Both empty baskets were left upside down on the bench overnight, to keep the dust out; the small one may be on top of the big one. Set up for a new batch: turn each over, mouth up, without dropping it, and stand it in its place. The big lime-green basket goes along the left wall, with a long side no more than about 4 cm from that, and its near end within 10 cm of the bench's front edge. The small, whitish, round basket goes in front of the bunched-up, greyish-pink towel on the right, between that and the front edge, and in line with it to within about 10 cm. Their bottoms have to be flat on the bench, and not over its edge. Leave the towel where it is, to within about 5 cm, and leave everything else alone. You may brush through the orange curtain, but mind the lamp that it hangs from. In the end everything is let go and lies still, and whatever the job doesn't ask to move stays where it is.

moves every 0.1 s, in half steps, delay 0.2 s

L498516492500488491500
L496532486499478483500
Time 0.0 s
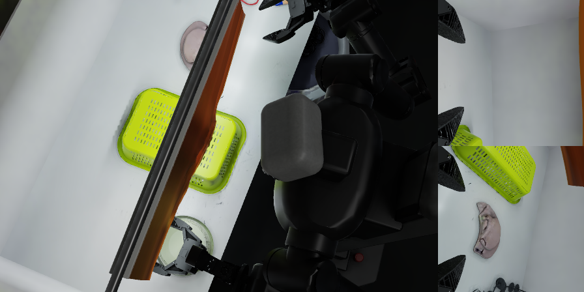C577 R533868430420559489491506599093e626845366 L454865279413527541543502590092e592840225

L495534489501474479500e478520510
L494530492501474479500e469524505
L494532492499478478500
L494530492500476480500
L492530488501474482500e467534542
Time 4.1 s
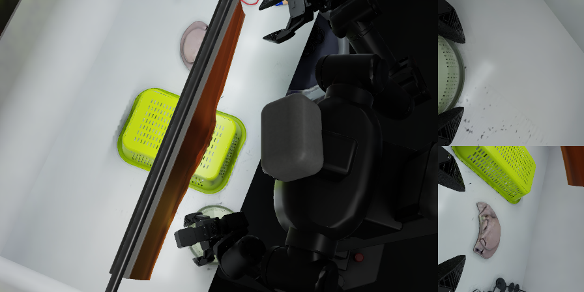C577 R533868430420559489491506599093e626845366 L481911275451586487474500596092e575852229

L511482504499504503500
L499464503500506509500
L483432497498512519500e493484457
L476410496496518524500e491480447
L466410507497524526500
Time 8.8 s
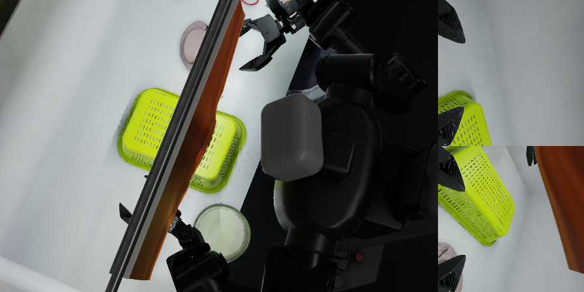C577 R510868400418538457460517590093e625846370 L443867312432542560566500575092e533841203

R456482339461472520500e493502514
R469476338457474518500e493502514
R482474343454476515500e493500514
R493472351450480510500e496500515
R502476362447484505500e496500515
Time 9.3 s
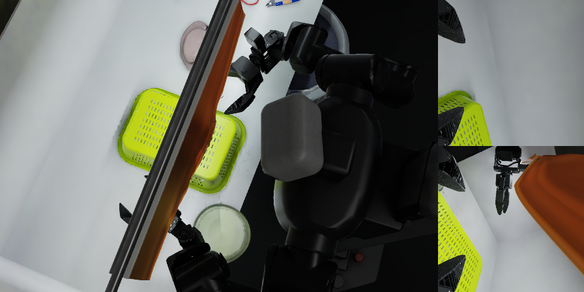C577 R498862362427502432436533569093e623846373 L443867312432542560566500575092e533841203

R510482374446488498500e498498514
R518492386447492491500e500496513
R524502399449494484500e503496512
R529516410451496476500e502494510
R533532419456498472500e505494511
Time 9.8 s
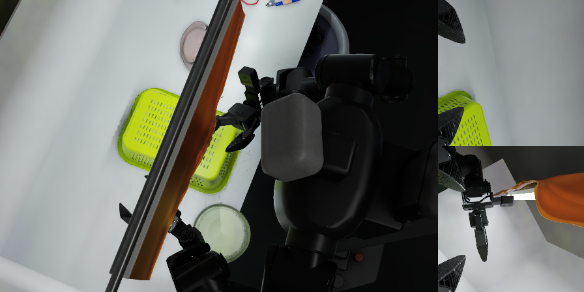C577 R499855331433468433430558542093e623846377 L443867312432542560566500575092e533841203

R539546422461498468500e505494511
R546560428464500461500e506492513
R552568436470500459500e508490512
R562578438474500459500e508490512
R567582445479500459500e507492510
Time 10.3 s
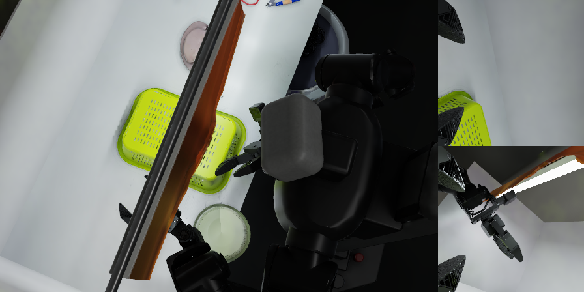C577 R507865314422466447451586516093e624844380 L443867312432542560566500575092e533841203

R572584447485498458500e507490510
R570578456489498463500e507490510
R570570461491498467500e506492508
R564562468495498469500e504492509
R555548477498498477500e504494509
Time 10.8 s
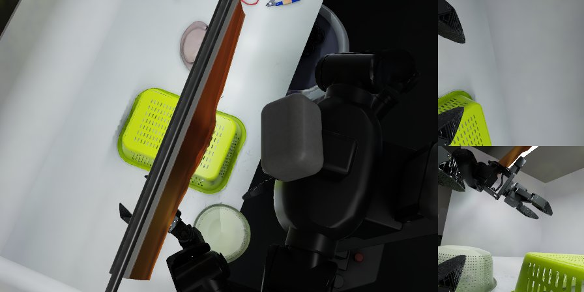C577 R523885303413487452484599502093e626842382 L443867312432542560566500575092e533841203

R543536482499498483500e503496505
R525522488499498489500e502498504
R511508495e501500502
hold
hold
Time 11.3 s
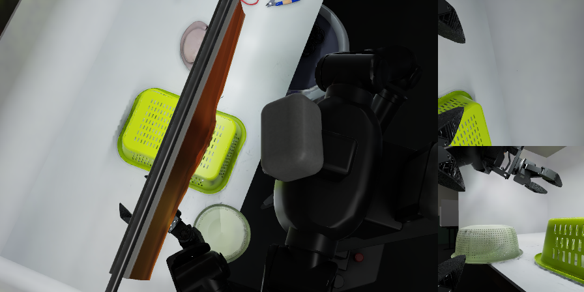C577 R533894298413500451500600500093e627841383 L443867312432542560566500575092e533841203

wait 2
R496510495
R491520491
R488524488
R487526486
R488522488
R488520488
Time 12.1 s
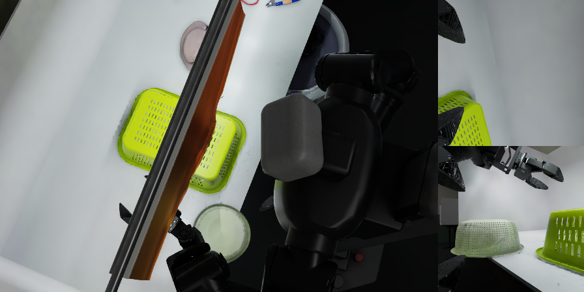C577 R532899296413501451501600501093e625843381 L443867312432542560566500575092e533841203

R485520487
R484522485
R485518487
R483512486
R477506484
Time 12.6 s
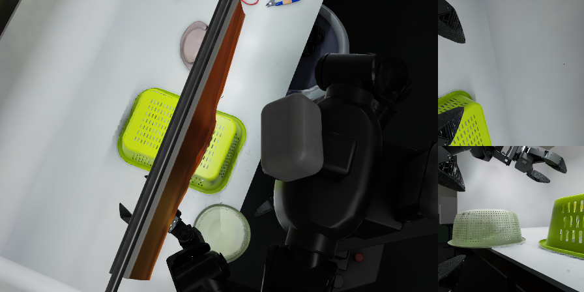C577 R528904293413501451501600501093e622846376 L443867312432542560566500575092e533841203

R481504487
R481502487
R478502486
R482498489
R482498489
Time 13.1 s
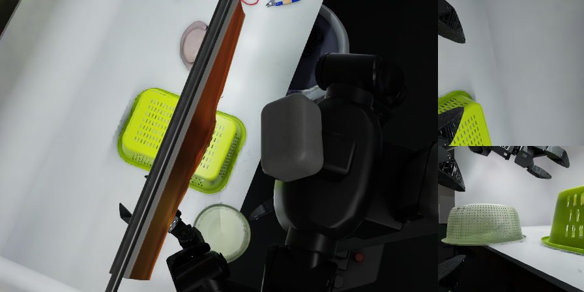C577 R524906290413501451501600501093e619849373 L443867312432542560566500575092e533841203

R478500486
R481498487
R481500487
R479502483
R483498488
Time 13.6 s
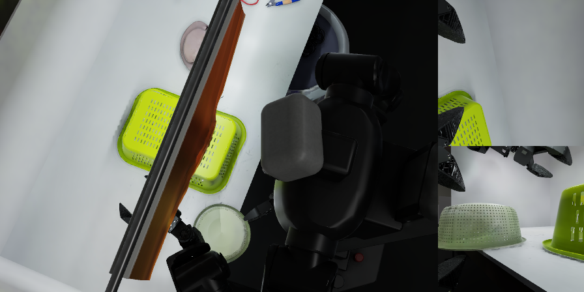C577 R519905288413501451500600501093e617851371 L443867312432542560566500575092e533841203

R490498493
R493500494
R493488494
R496476495
R498468496
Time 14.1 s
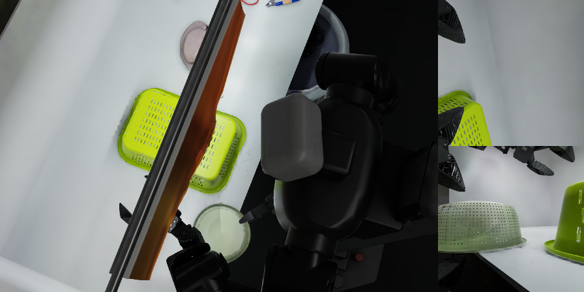C577 R516905286413501451501600501093e615852369 L443867312432542560566500575092e533841203

R501474497
R499474498
R498472496
R496468495
R497468495
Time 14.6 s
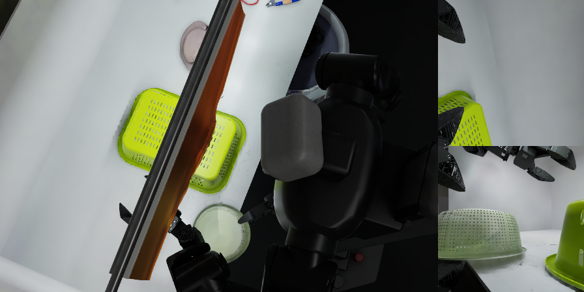C577 R515899286413501451501600501093e617851371 L443867312432542560566500575092e533841203

R497474497
R496474495
R493472494
R492470493
R492470493
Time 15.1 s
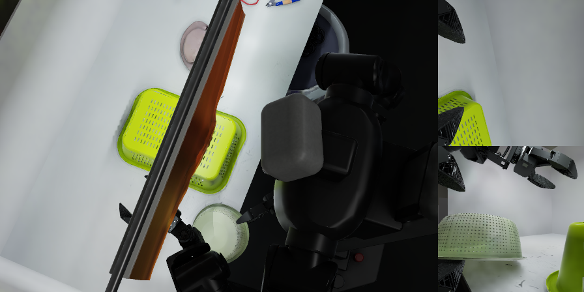C577 R513892285413501451501600501093e618850373 L443867312432542560566500575092e533841203

R493470494
R494474496
R490476493498500501483
R488476492498500501483
R486472489498500501486
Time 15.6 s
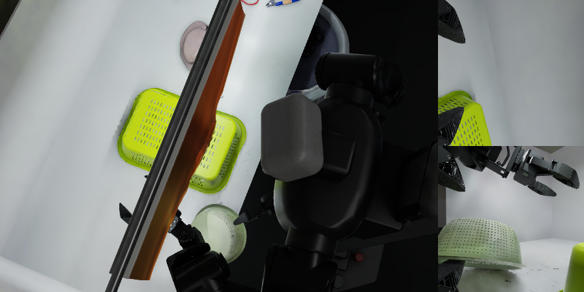C577 R511885283413501451500600501092e618849374 L443867312432542560566500575092e533841203

R484470490501500502494
R486474489
R482476491498500501479
R481478487498498501479
R485484492498498501484
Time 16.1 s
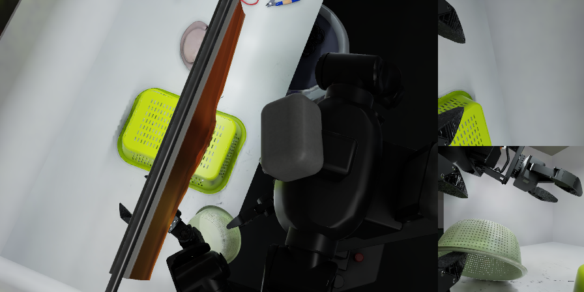C577 R508880281413501451500600501074e618850373 L443867312432542560566500575092e533841203

R485490492498496501472
R484494490500492500477
R483486492501488502464
R485480496501486502475
R493476503501486502476
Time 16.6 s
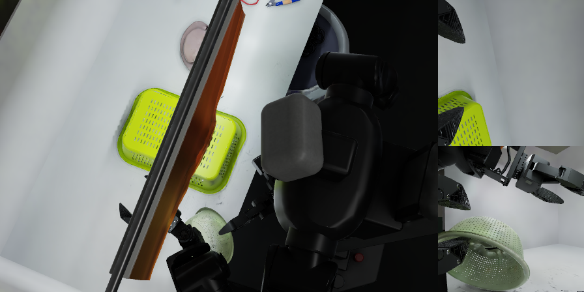C577 R505877278415501447501600500036e615851374 L443867312432542560566500575092e533841203

R499470507499484503486
R503470507501486502493
R496480506501494502492
R496488502499498503492
R498498501500500500493
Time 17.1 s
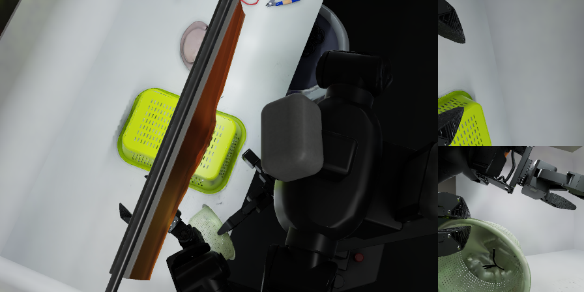C577 R504872279423501437501600500008e610851382 L443867312432542560566500575092e533841203

hold
hold
hold
hold
R501492511500496500493
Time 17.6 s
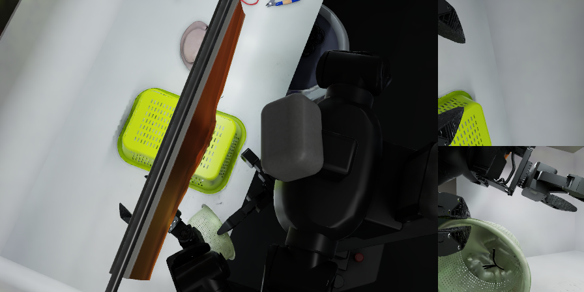C577 R504871279423501436501600500008e610851384 L443867312432542560566500575092e533841203

R500484520500492500493
R497480526501490502493
R496478524499490503493
R496480524501490502493
R498480525501490502493
R497478526501490502493
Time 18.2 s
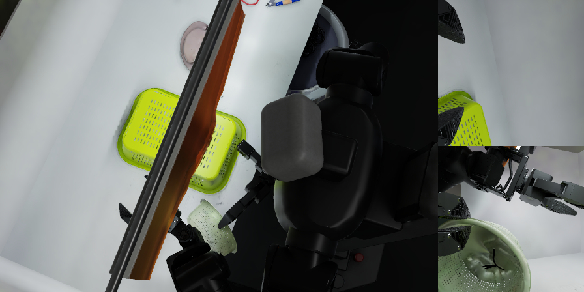C577 R505868283428501431501600500008e608848391 L443867312432542560566500575092e533841203

R498480523499490503493
R496480524499492503493
R498480525501492502493
R498478525501492502493
R498480525501494502493
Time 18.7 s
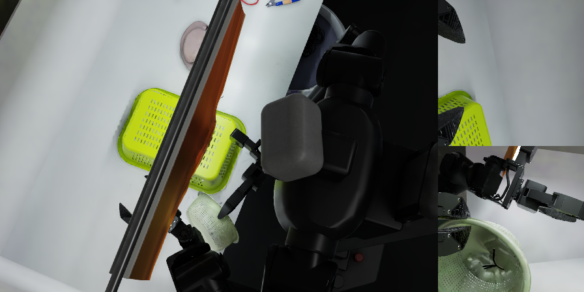C577 R505864289434500425501600500008e605844401 L443867312432542560566500575092e533841203

R498480525501494502493
R499478522501492502493
R498478525501492502493
R498480525499494503493
R498480525499496503493
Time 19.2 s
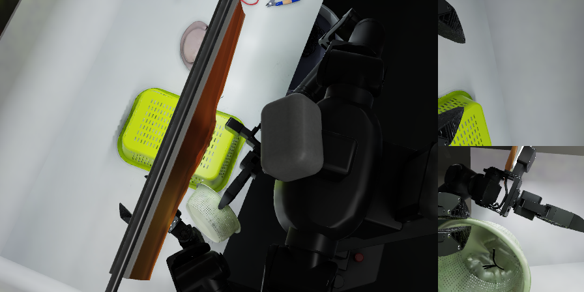C577 R505859295439501421501600500008e602839409 L443867312432542560566500575092e533841203

R499480522501496502493
R499480522501496502493
R500480524500496500493
R500480524500496500493
R500478524501496502493
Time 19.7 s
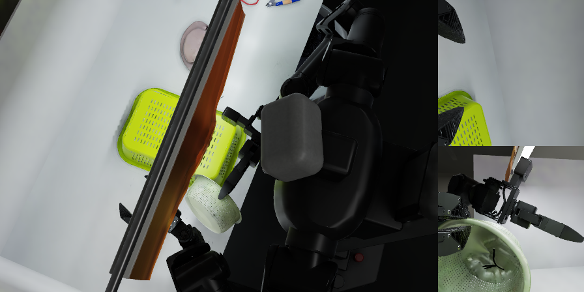C577 R505855301442500418500600500008e601834415 L443867312432542560566500575092e533841203

R500480524499496503493
R500480524499496503493
R500480524501496502493
R500480524501496502493
R500480524500496500493
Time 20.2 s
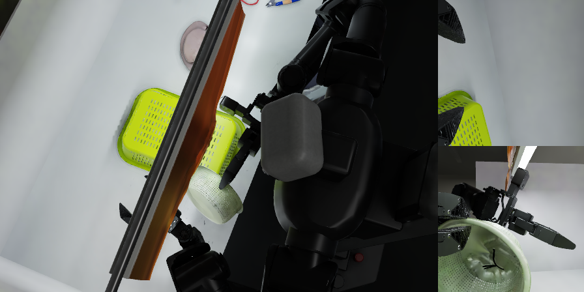C577 R506850307445500416500600500008e600827421 L443867312432542560566500575092e533841203

R500480524500496500493
R500478524
R500480524501496502493
R502480523
R498486519
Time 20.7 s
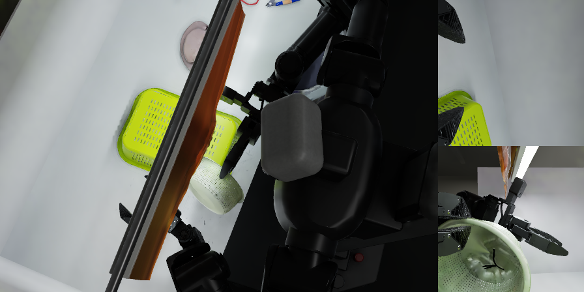C577 R506846313448500415500600500008e599819426 L443867312432542560566500575092e533841203

R499486518501496502493
R502482519
R498484523501498502493
R500490513
R498496505
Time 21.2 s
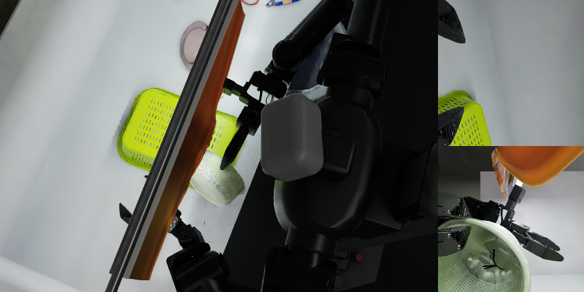C577 R507842318450500413500600500008e598813429 L443867312432542560566500575092e533841203

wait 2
R497498499e499504498
R491498500502500499493e501508497
R483498501503502497493e502514495
R476496505503504497493e505520491
R471496509505504496493e508526488
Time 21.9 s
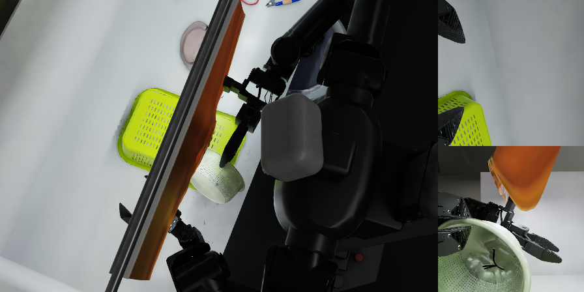C577 R506841319451501413500600501008e598812429 L443867312432542560566500575092e533841203

R466496516506506495493e512530483
R459494526508508494493e515534480
R458492533507510492493e519536476
R458492546509514491493e527536472
R462496560511516490493e534534469
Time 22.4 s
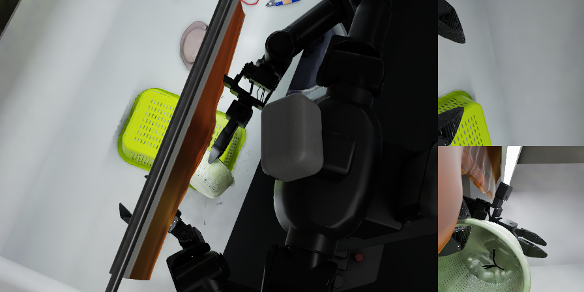C577 R498840322447509416506600507008e601818425 L443867312432542560566500575092e533841203

R467498575511518490493e537532465
R476504591512520488493e542528463
R486510603516522486493e548524460
R498516614517522483493e550520457
R510520621517524483493e552514456
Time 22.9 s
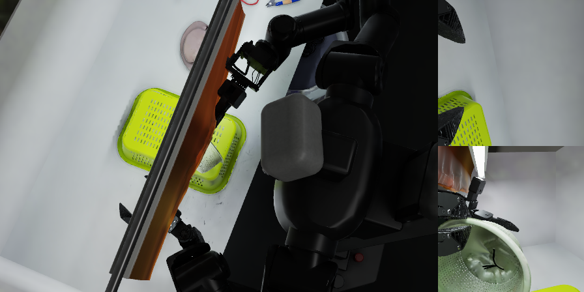C577 R491841339438525426519597517008e610826417 L443867312432542560566500575092e533841203

R525524630517526483493e556508454
R539526627518526481493e558502453
R553530628519526478493e554498455
R562528619517524479493e552494456
R567526612517522479493e547490458
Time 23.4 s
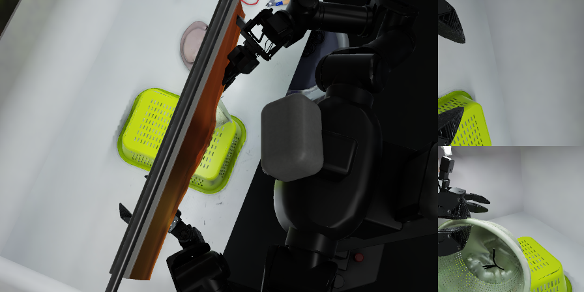C577 R497847369431546444539589526008e623829406 L443867312432542560566500575092e533841203

R570522598516520482493e542488463
R565518582515518484493e539486464
R559516565511516486493e530488470
R546510547508512490493e521490479
R529506529506506493493e512494488
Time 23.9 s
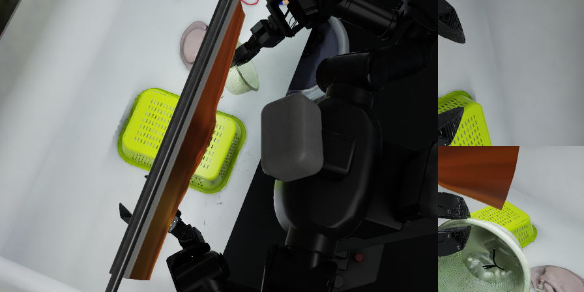C577 R514853393432564464557577530008e633827397 L443867312432542560566500575092e533841203

R512502512e504498498
R502500504
hold
hold
hold
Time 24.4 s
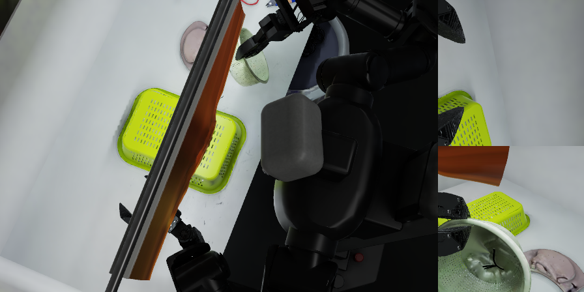C577 R518854398434568469561573530008e636826394 L443867312432542560566500575092e533841203

R504510500500500496493 L503502512498504501500
R508518498501500493493 L506506523498508501500
R509524496502498490493 L509506529498508501500
R506522495503498492493 L508506527497508499500
R506522495503498492493 L509504529497508499500
R508522494503498492493 L506504528498508501500
R510522493502498490493 L510506531500510500500
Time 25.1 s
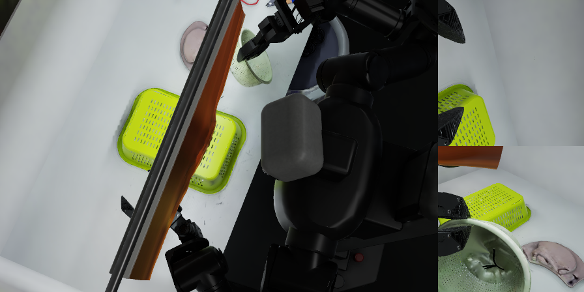C577 R520858398438573470565569532008e636825396 L445868317436544563571502571092e530842205

R508520494503498492493e504486509 L508506527500508500500
R508522494503498492493 L507506525498508501500
R508524494503498492493 L509506529497510499500
R510524493502498490493 L507506530497510499500
R508520494503498492493 L506504528498508501500
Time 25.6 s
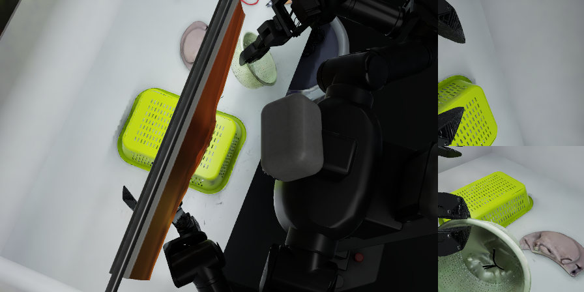C577 R522864398444578471570563534008e636823397 L447870324441544567576503565092e526843208

R508520494503498492493 L508504527498508501500
R508522494502498490493 L509506529498508501500
R508524494502498490493 L507506530498508501500
R506522495503498492493 L509506529500508500500
R506522495502498490493 L508504527500508500500
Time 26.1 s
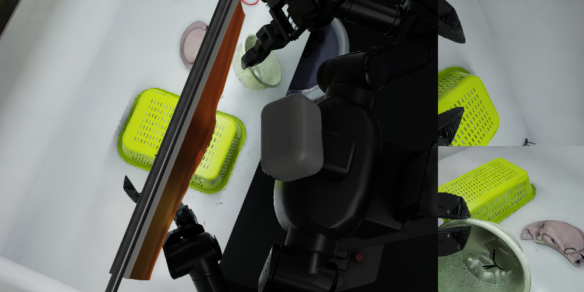C577 R524869397450582473574557536008e635822399 L449871331446546570581505559092e522844211

R505522496504498489493 L509506529497510499500
R503524497506496489493 L508506532497510499500
R500520496504496489493 L506502528498508501500
R498520496503498488493 L508504527498508501500
R499522498505498487493 L509506529498508501500
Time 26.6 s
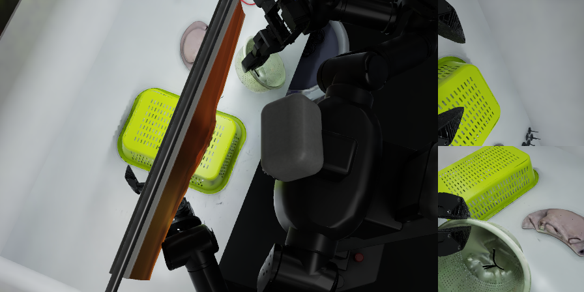C577 R525875397459588475578548539008e633820403 L451873337451547574585505553092e519845215

R499524498505496487493 L509506529498510501500
R499520498503496488493e480474538 L508506527498508501500
R500522500505498487493e478468543 L506504526498508501500e490508522
R503524497506496484493 L510506531497510499500
R504526494506496484493 L510504531497508499500
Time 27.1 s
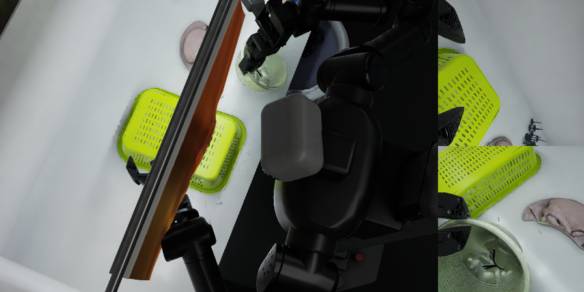C577 R525880397469593478583538542008e628817411 L453874344456548576588507546092e515845219

R498520496505496487493 L508504527498508501500
R499522498504496485493e460468543 L508504527500508500500
R498522501505496482493e451456551 L508506527498508501500
R500524500507496481493 L510504531498510501500
R502522499506496484493 L509504529498510501500
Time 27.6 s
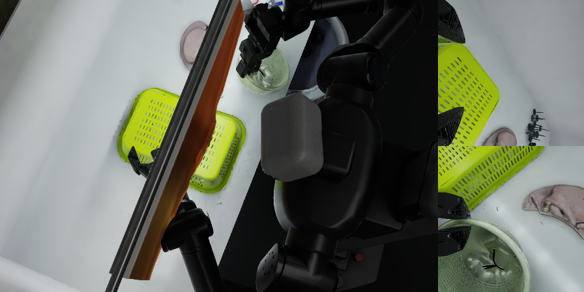C577 R525885397483597482586524545008e619810421 L455876350462549578592508539092e512846224

R502522499506496484493 L506504528498508501500
R499524503507496481493e414422551 L509504529498508501500
R497524503507496481493e363352557 L510506531497510499500
R502522508509496482493 L508506527497508499500
R509522515512494479493 L506504526498508501500
